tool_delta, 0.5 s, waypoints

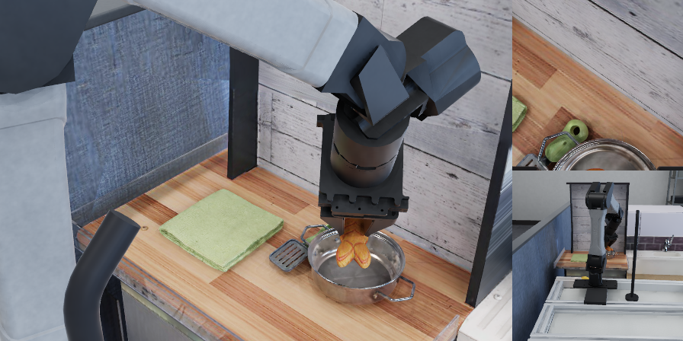R 97 447 564, 6 80 60, 99 1 -10, 18. Camera 515, 0 55 83, 100 0 0

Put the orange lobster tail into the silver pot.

R499503534499499502482
